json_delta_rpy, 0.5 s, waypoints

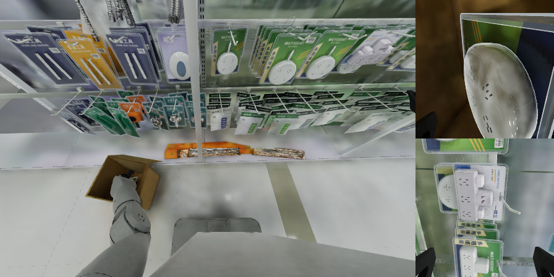R 524 -616 925, 100 5 -3, 3 0 100, 89. L 390 653 146, 5 36 -93, -18 -92 -36, 89. Base. Camera 160 59 1164, 54 0 -84, 0 -100 0

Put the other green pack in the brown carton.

{"right": {"position": {"x": 0.0, "y": 0.1, "z": 0.7}, "rotation": {"roll": 0.3, "pitch": -0.4, "yaw": -0.1}}, "left": {"position": {"x": 2.3, "y": -17.1, "z": -8.6}, "rotation": {"roll": -3.6, "pitch": -0.6, "yaw": 0.7}, "grip": 1.00}, "base": {"forward": -0.2, "left": 0.3, "turn_left": 0.0}}
